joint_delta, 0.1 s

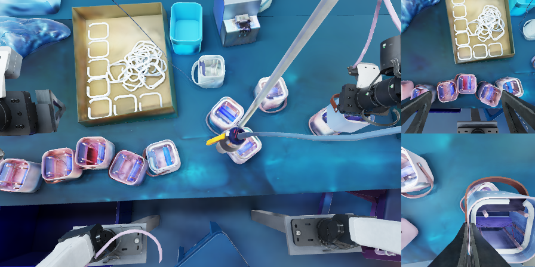R joints -5 90 73 -60 1 4, 325 -346 161, 23 -5 -97, -17 -99 1, 2. L joints 12 74 91 -79 6 12, 276 354 314, 48 1 -88, 0 -100 -1, 90. Camera 105 60 691, 29 -3 -96, -4 -100 2

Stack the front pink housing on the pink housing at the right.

R498511492525498496498
